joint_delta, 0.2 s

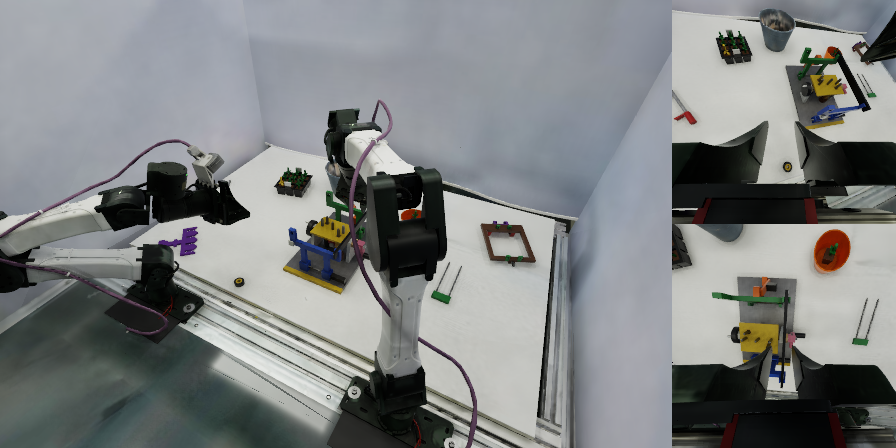R joints 40 101 95 -53 19 33, 346 -58 188, 58 8 -81, 5 -100 -6, 31. L joints -42 20 24 -23 -25 -20, 207 203 173, 92 -25 -30, -20 -96 20, 44. Camera -290 -340 692, 68 37 -63, 47 -88 -1

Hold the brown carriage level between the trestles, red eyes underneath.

R426544546513415411501 L500500500500500500501
